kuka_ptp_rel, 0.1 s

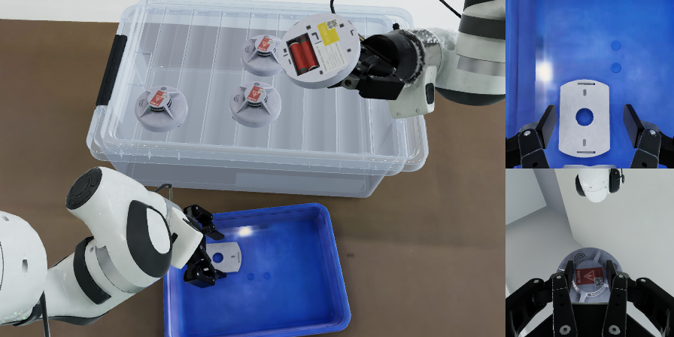R joints 30 16 -20 -111 103 51 71, 413 -41 452, -55 71 45, -75 -65 11, 45. L joints -35 -10 -13 -159 -74 159 105, 306 105 30, 5 -49 -87, -99 -14 2, 76. Camera 1 13 910, 50 4 -87, 7 -100 -1

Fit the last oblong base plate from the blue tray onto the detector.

R: GRIP(5.2)
L: PTP_REL {A1 -0.07, A2 0.15, A3 0.03, A4 0.07, A5 -0.32, A6 0.05, A7 0.38}
